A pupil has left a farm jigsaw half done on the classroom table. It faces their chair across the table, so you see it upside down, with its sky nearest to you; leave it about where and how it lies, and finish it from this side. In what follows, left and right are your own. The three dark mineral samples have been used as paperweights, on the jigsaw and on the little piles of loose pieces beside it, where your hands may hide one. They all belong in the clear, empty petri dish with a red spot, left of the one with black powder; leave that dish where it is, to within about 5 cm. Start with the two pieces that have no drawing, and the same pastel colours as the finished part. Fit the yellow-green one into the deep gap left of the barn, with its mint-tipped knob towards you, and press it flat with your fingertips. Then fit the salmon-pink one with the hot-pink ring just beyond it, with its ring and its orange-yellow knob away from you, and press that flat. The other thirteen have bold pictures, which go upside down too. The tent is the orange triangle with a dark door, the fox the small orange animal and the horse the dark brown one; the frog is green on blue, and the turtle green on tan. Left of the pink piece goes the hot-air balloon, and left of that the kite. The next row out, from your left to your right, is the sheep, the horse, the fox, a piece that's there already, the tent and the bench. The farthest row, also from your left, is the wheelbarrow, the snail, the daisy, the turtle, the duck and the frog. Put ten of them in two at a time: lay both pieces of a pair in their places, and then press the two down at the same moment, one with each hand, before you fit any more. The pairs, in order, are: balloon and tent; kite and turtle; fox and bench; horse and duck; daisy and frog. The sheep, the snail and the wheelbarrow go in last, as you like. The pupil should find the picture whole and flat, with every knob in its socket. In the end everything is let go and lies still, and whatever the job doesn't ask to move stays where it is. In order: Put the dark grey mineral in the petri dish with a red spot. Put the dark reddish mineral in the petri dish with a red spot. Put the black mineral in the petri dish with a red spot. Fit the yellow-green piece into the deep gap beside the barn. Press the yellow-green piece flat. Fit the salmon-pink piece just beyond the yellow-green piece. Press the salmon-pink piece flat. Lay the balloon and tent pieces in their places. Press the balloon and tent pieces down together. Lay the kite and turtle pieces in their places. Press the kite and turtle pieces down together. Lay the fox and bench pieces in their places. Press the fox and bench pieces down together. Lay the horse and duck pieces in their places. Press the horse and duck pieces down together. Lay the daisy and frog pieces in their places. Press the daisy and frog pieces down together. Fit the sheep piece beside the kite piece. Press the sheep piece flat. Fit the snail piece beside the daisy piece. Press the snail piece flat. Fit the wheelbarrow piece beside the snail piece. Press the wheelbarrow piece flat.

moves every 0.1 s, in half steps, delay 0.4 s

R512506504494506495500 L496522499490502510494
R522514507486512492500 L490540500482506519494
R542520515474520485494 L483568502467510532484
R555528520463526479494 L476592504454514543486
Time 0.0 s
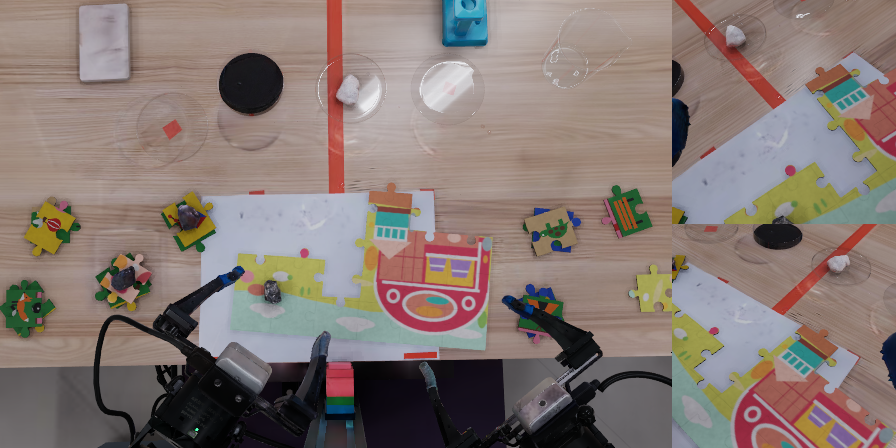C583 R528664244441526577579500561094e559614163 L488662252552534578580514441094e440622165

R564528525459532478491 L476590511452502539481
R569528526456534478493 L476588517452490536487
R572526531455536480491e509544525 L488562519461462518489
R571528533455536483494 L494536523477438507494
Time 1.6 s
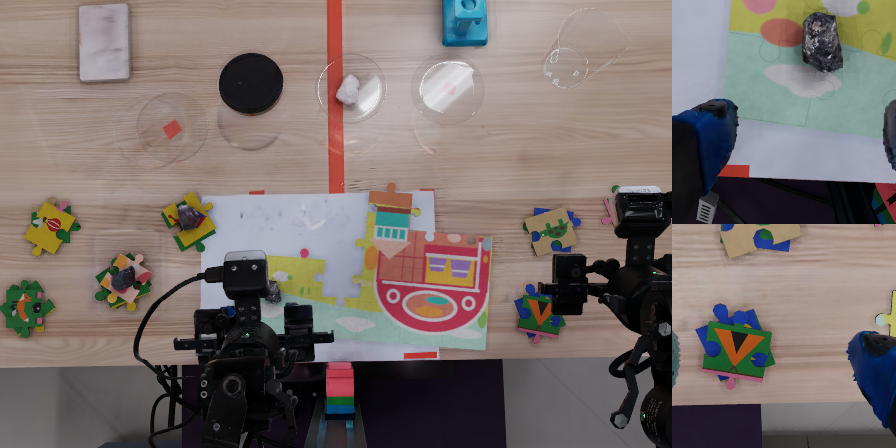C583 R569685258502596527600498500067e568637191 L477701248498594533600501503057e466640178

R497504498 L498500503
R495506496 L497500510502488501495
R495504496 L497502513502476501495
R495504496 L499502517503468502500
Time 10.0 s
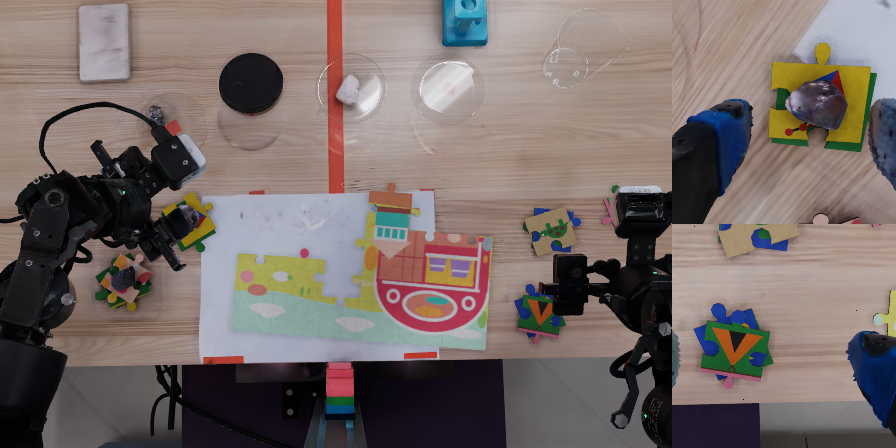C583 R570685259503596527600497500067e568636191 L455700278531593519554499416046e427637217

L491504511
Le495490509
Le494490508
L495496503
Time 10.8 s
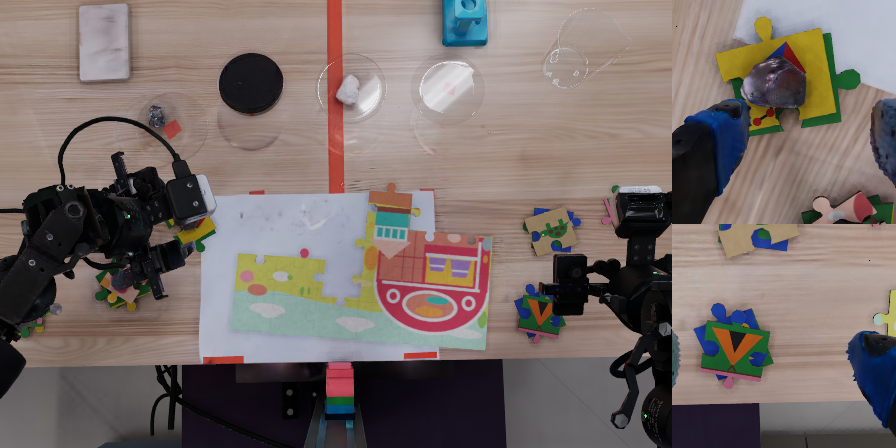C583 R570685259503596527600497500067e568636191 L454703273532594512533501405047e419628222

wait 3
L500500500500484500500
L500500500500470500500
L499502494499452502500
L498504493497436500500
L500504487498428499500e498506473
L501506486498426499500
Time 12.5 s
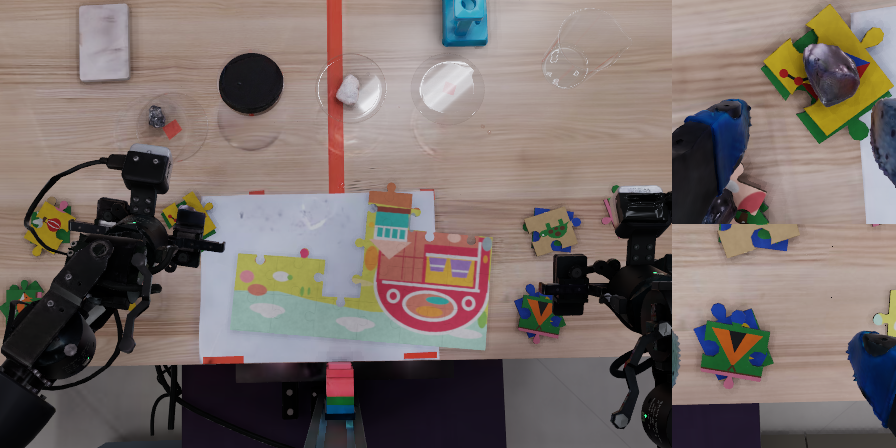C583 R570685259503596527600497500067e568636191 L449702276499594534600504492047e422633213

L520550500495488496493
L515526504498496499493
L507506508501500498466e529514492
L506502502501502498469e530514485
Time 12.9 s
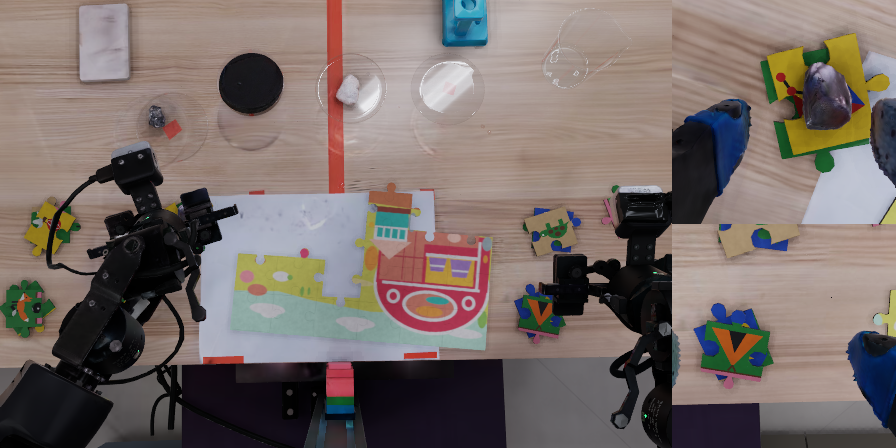C583 R570685259503596527600497500067e568636191 L449706277487594532595502531047e432642211

L511504493498498496483
L511508489495500496491
L510486490497500498491
L509466492497502498491e511504486
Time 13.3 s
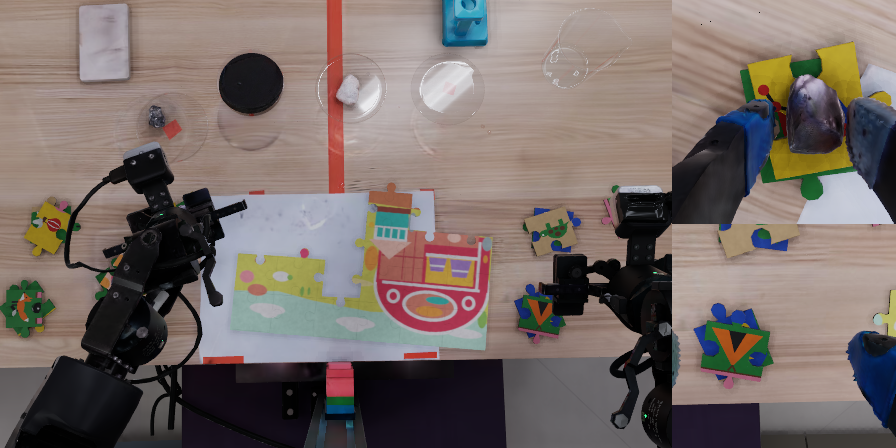C583 R570685259503596527600497500067e568636191 L450710279486594532594503534024e438645212

L500450536500508500490e513504516
L499448573502508497490
L499462614506514499490
L493478635507518501490
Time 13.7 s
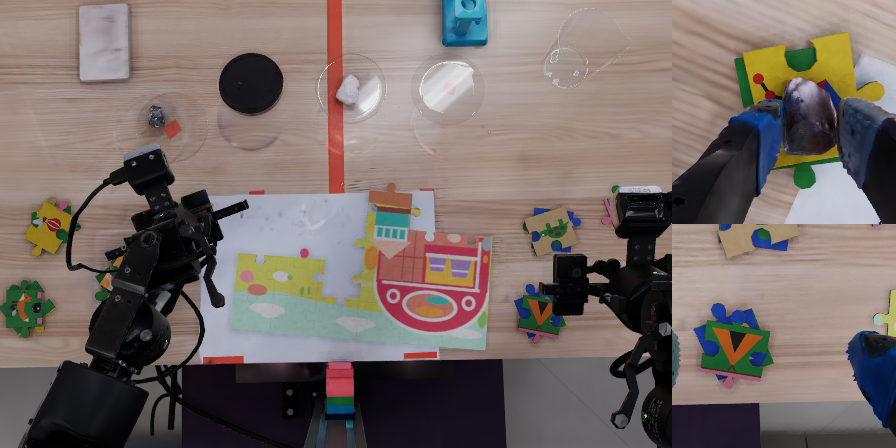C583 R570685259503596527600497500067e568636191 L451709277487594530594502534020e440646212

L497490630506516499490
L499492621506514499490e543464607
L503512584503508500490
L508530552504504498490
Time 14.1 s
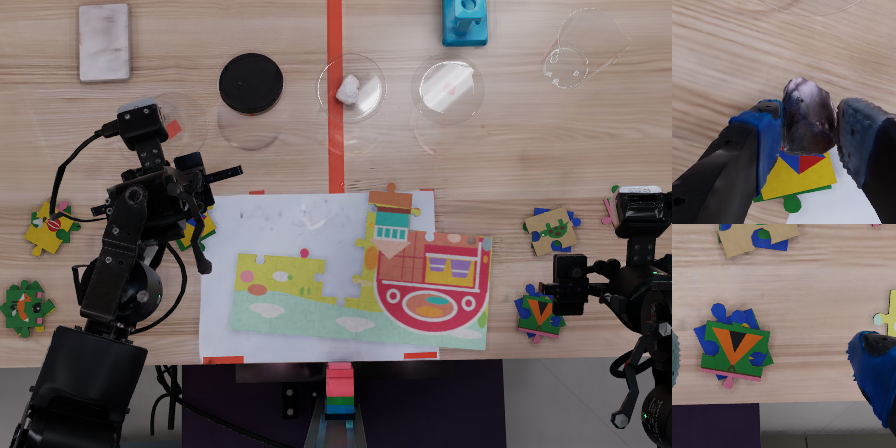C583 R570685259503596527600497500067e568636191 L450703290490595530597502526020e442645221

L508534522
L505530507
L505512507
L505502504
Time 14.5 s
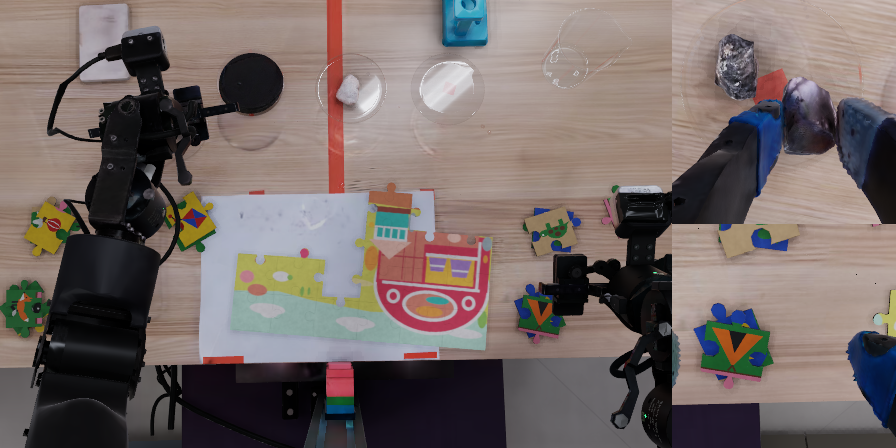C583 R570685259503596527600497500067e568636191 L449706309493594533598502517020e449640238

L505500504
L504500501
L504500501
L504500501
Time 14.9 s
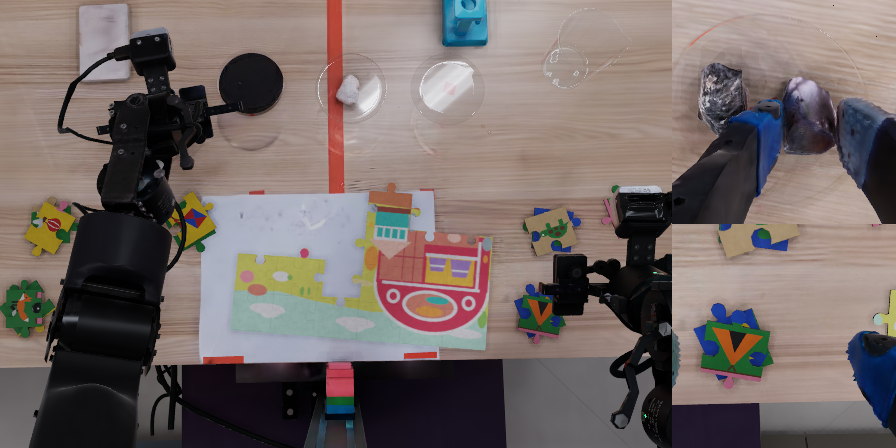C583 R570685259503596527600497500067e568636191 L449711310493594533599502517020e452637243

L504498501
hold
hold
hold
hold
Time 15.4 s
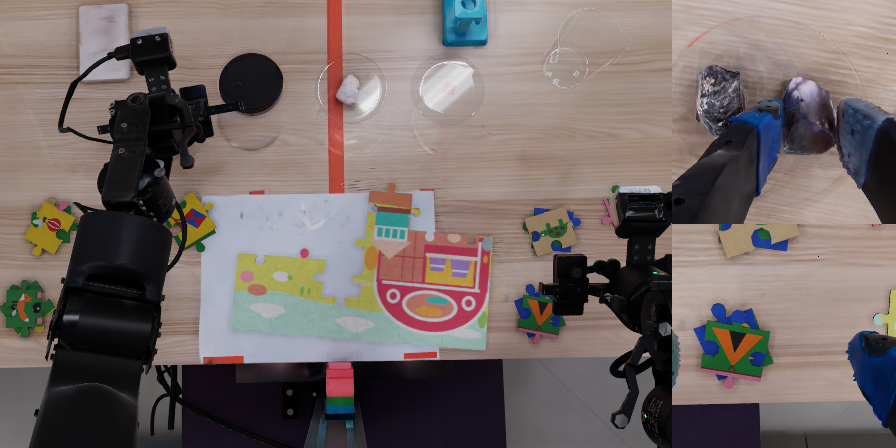C583 R570685259503596527600497500067e568636191 L449711310493594533599501517020e452637243

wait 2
L500500500499500502514
L500500500500500500512
L500498500500500500508
hold
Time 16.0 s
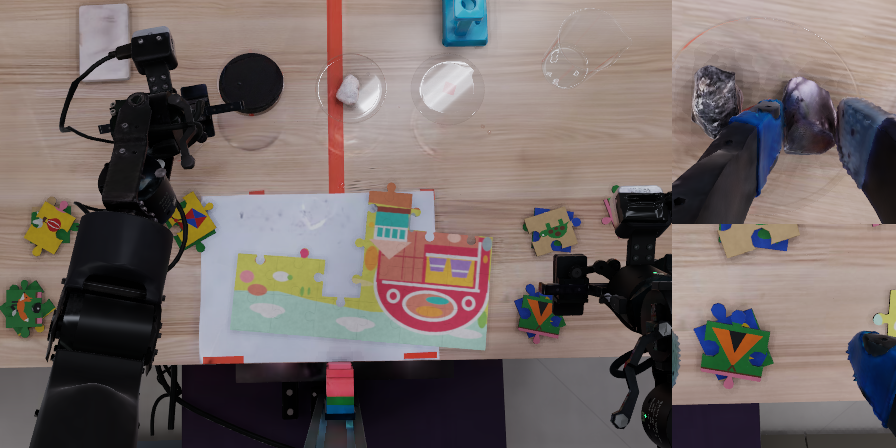C583 R570685259503596527600497500067e568636191 L450711311493594533599501517020e452637243

L497478495500502500500
L496458486500508500500
L475456445503534502500
L458470401500558503500
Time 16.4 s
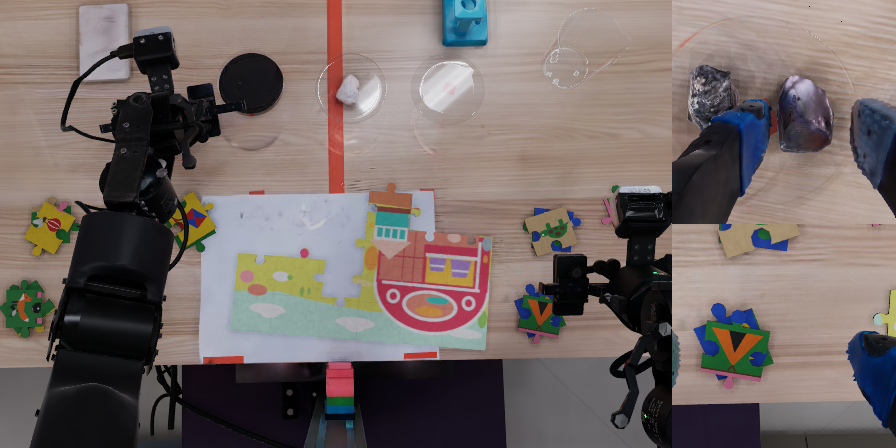C583 R570685259503596527600497500067e568636191 L450711311493594533599501516031e451638242

L441492362498572506509
L435502350497574508509
L433502348495574509509
L438500349495576509505
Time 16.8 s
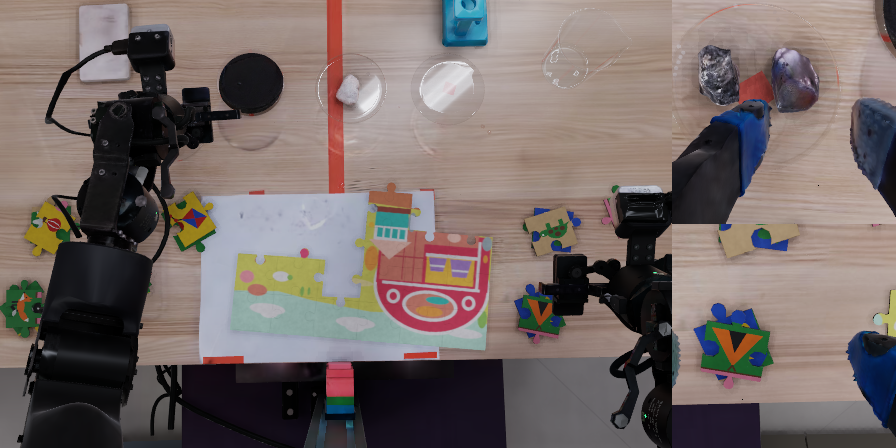C583 R570685259503596527600497500067e568636191 L451702306502593535600499499031e444640233

L443498359495572506506
L445500366492566507500
L454510393494552508505
L464518416492542507500e464434497
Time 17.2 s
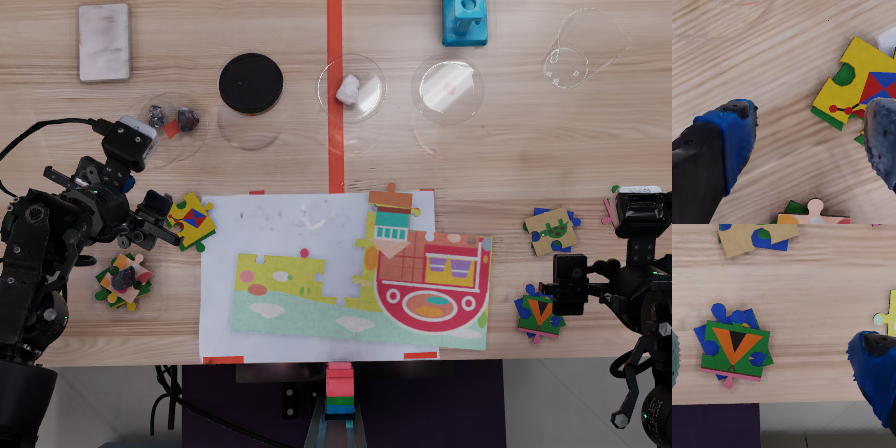C583 R570685259503596527600497500067e568636191 L443700280519593532585501447043e425636212

L483518454495522503500e477458513
L480514484495506506500
L491502508
L497500508
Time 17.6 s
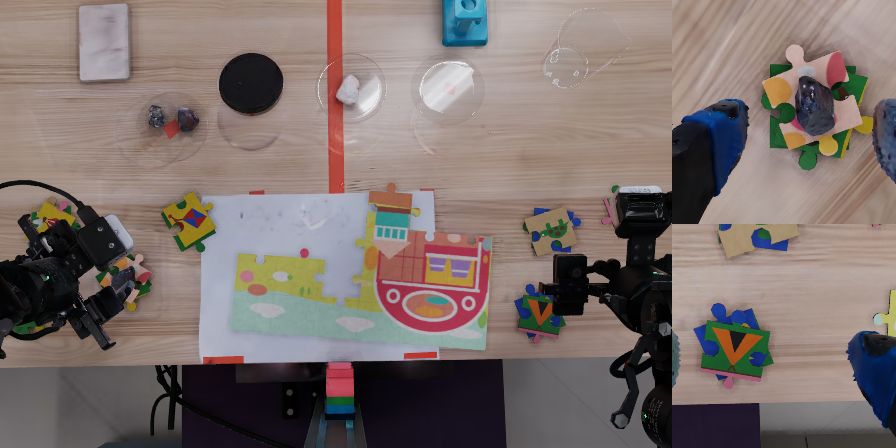C583 R570685259503596527600497500067e568636191 L436700258529593522555502417049e414622202

hold
hold
L500510503501486498500
L499518507503470500500
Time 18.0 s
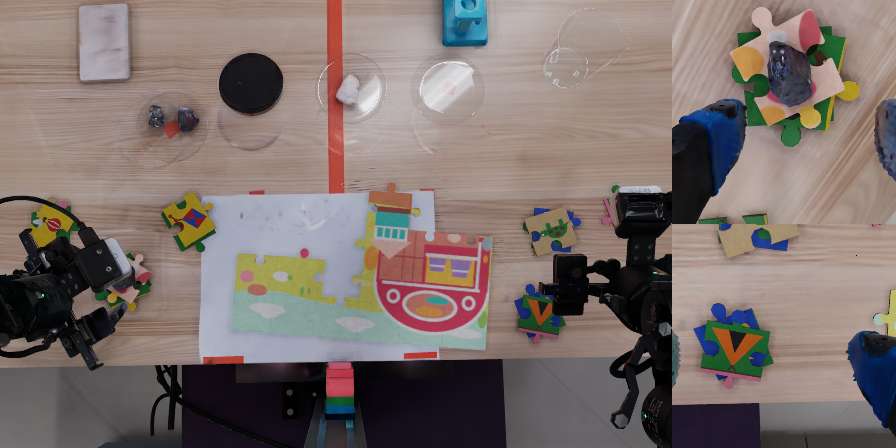C583 R570685259503596527600497500067e568636191 L434702254528594518550501414050e412618203

L502534507500464500500
L507548508498466499500
L509538507500478497487e514528508
L511520509500492497487e504512514
L502506507500500500464
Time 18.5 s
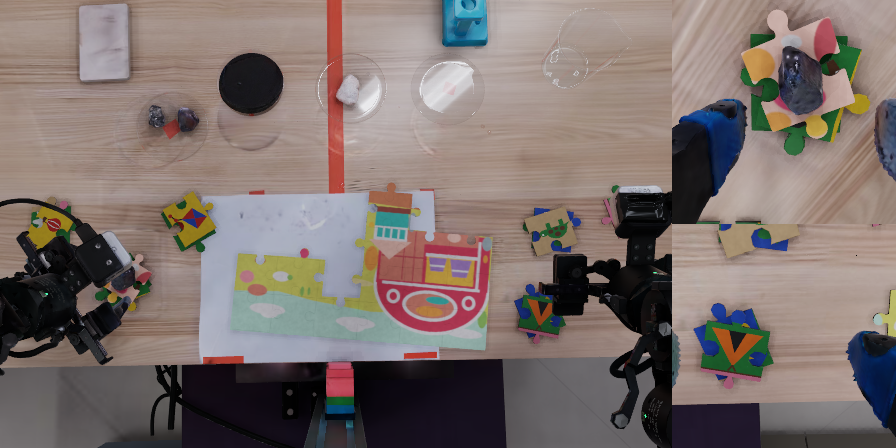C583 R570685259503596527600497500067e568636191 L434704256526594522561502420050e413620203

L498498509503500500470
L500498503501500498484
L500500500500500500489
L499480502500498500489
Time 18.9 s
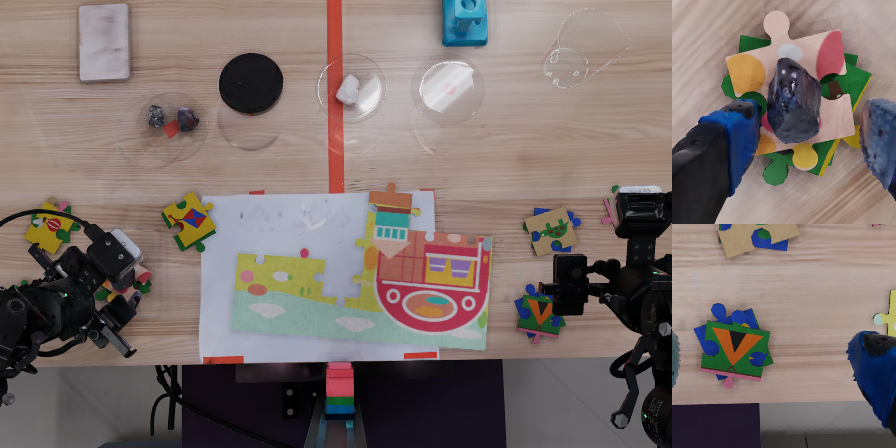C583 R570685259503596527600497500067e568636191 L435711256523594524570501428032e415625203

L500460503500498500489
L506450538500478503490
L515452568499458502490
L536468607504442498490
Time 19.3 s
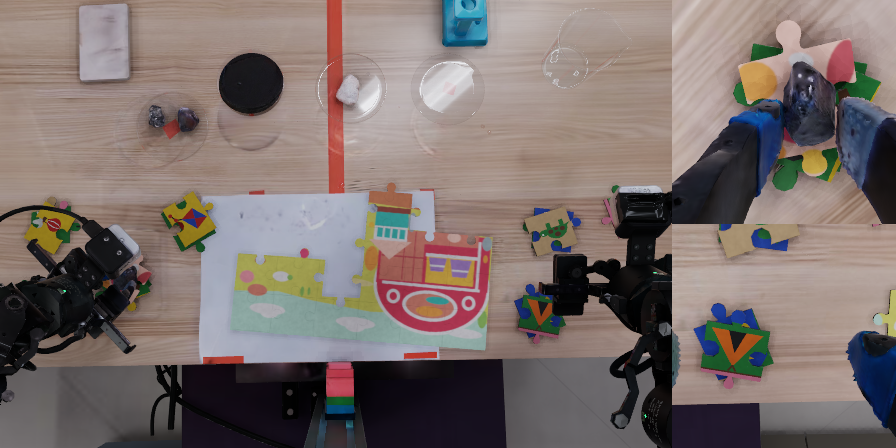C583 R570685259503596527600497500067e568636191 L435710257524594525570501429020e415624203

L547484628507434498490
L558490637508430493490
L558488640508430493490
L554494629508436493490
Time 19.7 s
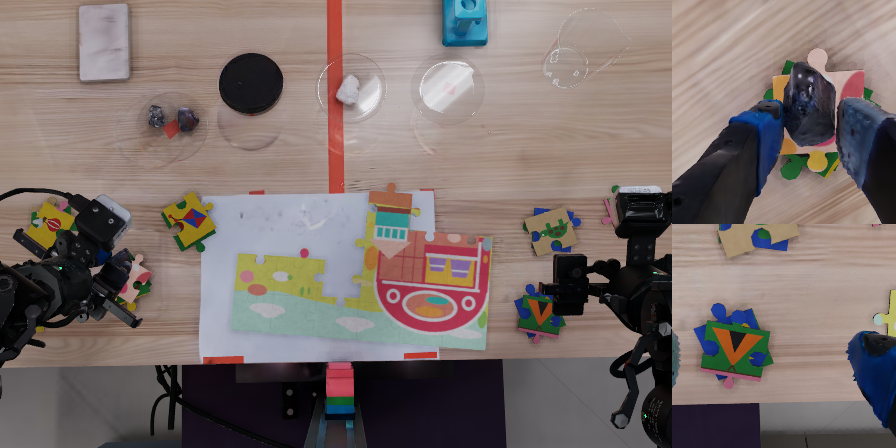C583 R570685259503596527600497500067e568636191 L435703265515595526584502446020e416625205

L553498618508444493490
L539518579504466495490
L530534549504484495490
L515538520501492498490
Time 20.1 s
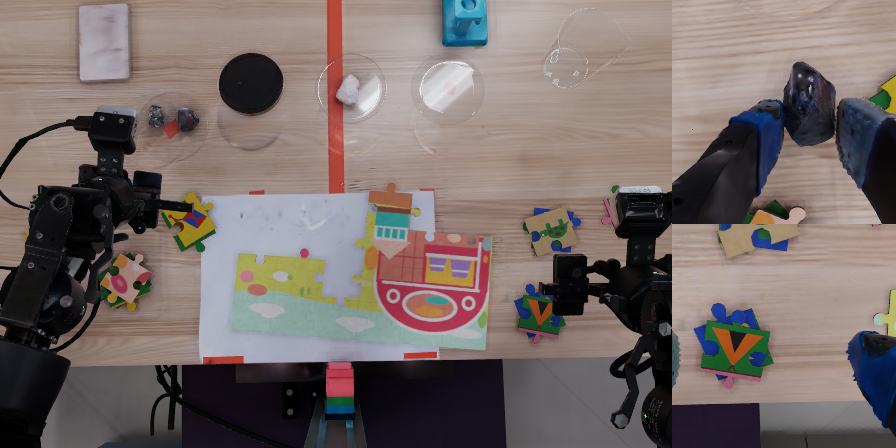C583 R570685259502596527600497500067e568636191 L441703288499595532600504494020e429638219

L508534503
L506516502
L502504501
L502498504
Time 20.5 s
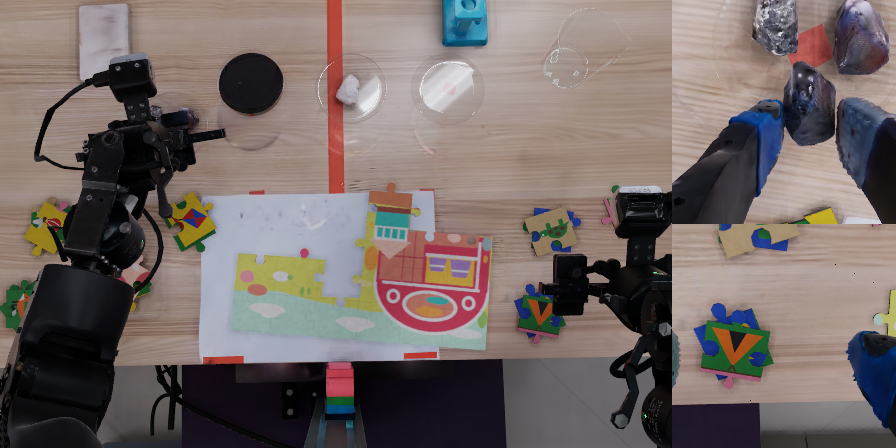C583 R570685259502596527600497500067e568636191 L446708302493594533599501517020e441641231

hold
hold
hold
L502500501500502500514
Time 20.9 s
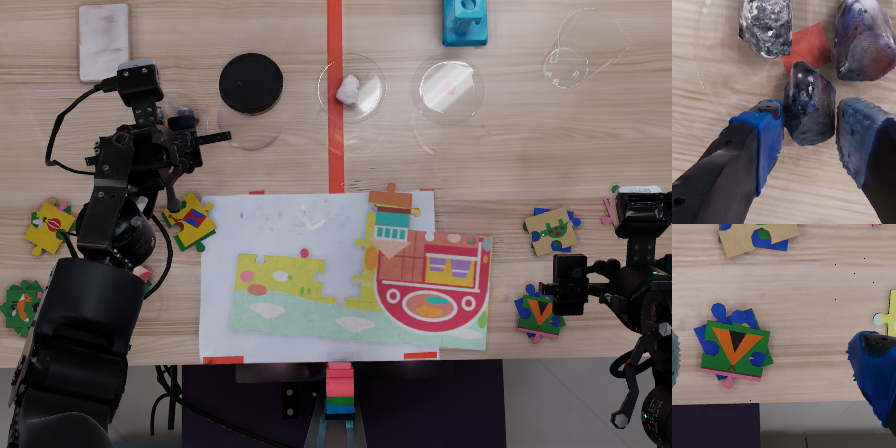C583 R570685259502596527600497500067e568636191 L446711302493594533598501518020e444641233

L500500500500502500512
L500498500500500500508
L500496500
L499474494500502500500
L500452487498504499500
L496436446497518500510
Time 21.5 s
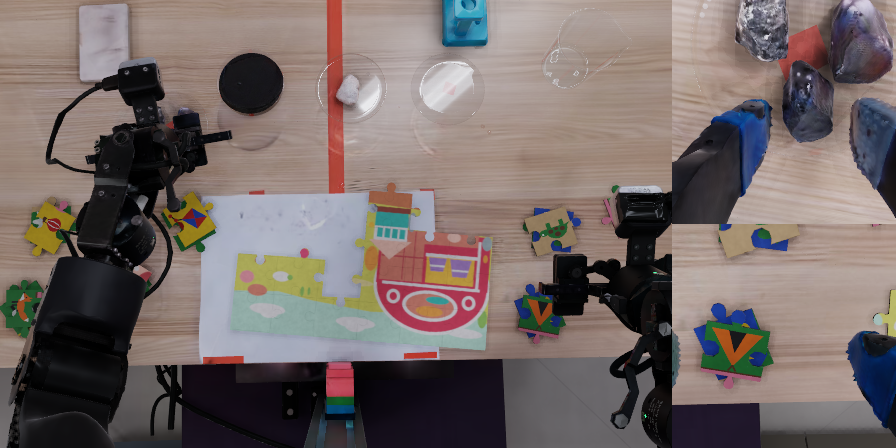C583 R570685259502596527600497500067e568636191 L446711302493594533599501517031e443641233

L493432405496532502510
L490438373493540502516
L489446359489542504512
L491452363488542506515
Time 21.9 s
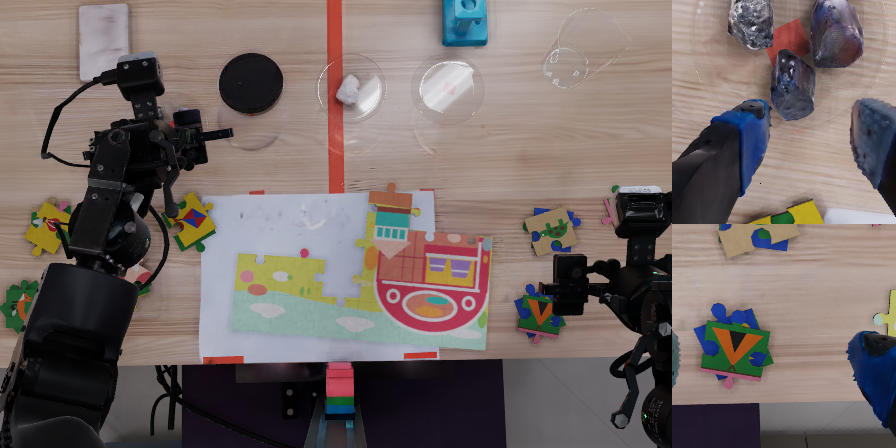C583 R570685259502596527600497500067e568636191 L448704300496594533599500513033e440641229

L492454371489540507510
L493472393491532505510
L494488411491528505506
L493506444493516505500
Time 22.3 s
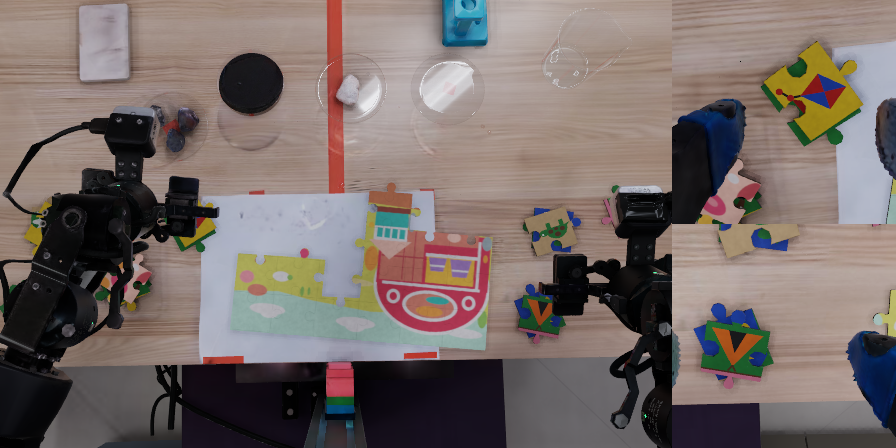C583 R570685259502596527600497500067e568636191 L449690279505595530599499487053e425636213

L495514473496506502500
L497510490
L498504496
hold
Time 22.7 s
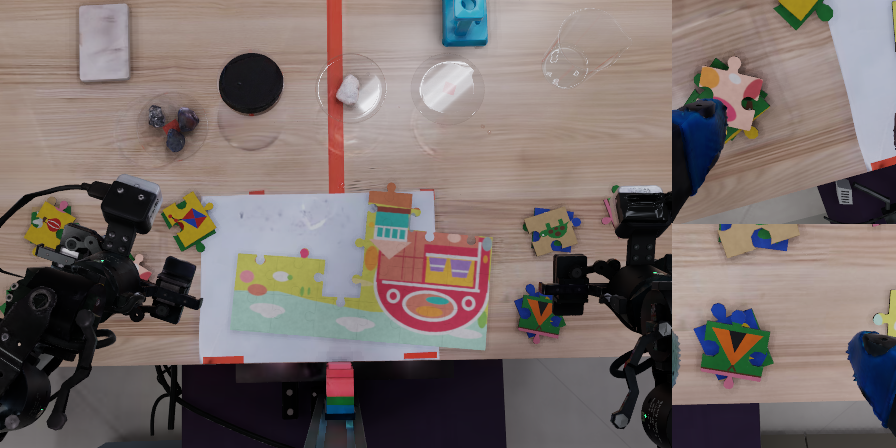C583 R570685259502596527600497500067e568636191 L449685261508596525594501467065e416626202

hold
hold
hold
hold
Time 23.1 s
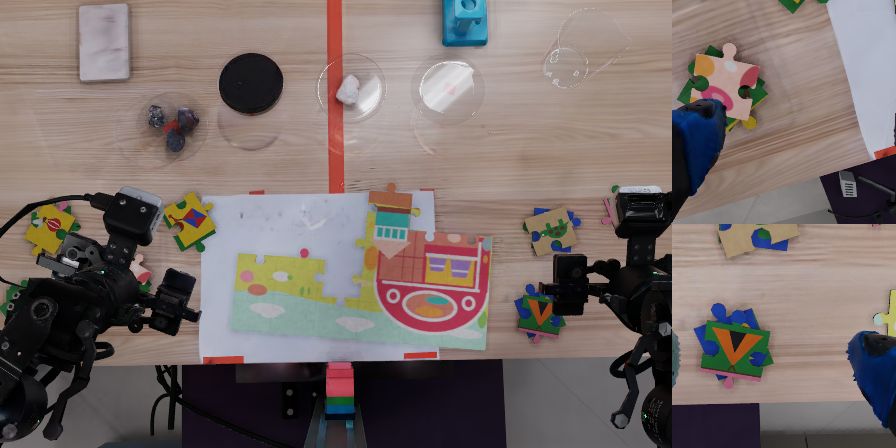C583 R570685259502596527600497500067e568636191 L449686259508597524594501465065e415624200

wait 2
L478498498500494500500
L457494499500486500500
L417492499498476503500
L391492496498468503500
L381492493498468506500
L389496486495470503500
L411506486494476501500
L429514490496480502500
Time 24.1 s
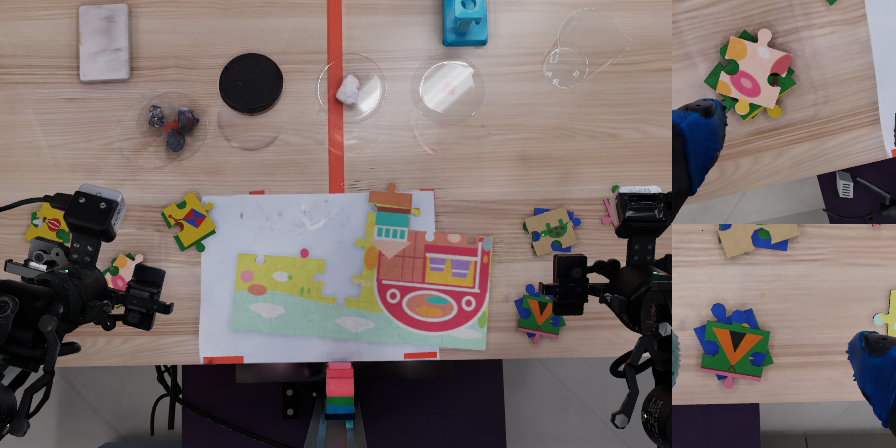C583 R570685259502596527600497500067e568636191 L439685260507596526597499477065e413619198

L465516496499488502500
L490514500
L503508500
hold
